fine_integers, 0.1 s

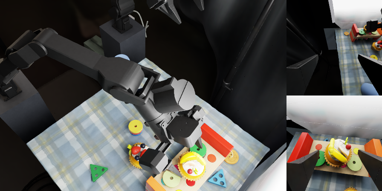R 593 -26 125, 70 11 -70, 16 -99 0, 85. L 338 237 257, 75 -3 -66, -4 -100 0, 86. Camera 673 -241 673, -42 39 -82, 67 74 0
59311,-2582,12538,-28359,-2229,-11885,8514,33802,23669,25736,28508,-590,12799,8596

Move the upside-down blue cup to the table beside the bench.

56423,-4051,15743,-28328,-2694,-11653,7665,30056,19714,22852,28005,-2604,12181,8600
